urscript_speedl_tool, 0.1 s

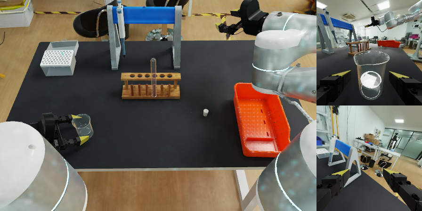R 252 585 894, -58 35 74, 74 -17 66, 85. L -281 816 553, 84 35 41, 44 0 -90, 85. Camera 852, 0 78 63, 100 0 0

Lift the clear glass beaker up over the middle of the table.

speedl(in_tool([0.000, 0.000, 0.000, 0.00, 0.00, 0.00]), a=5) # right
rq_move(0) # right
speedl(in_tool([-0.010, 0.002, 0.012, 0.00, 0.00, 0.00]), a=5) # left
rq_move(0) # left
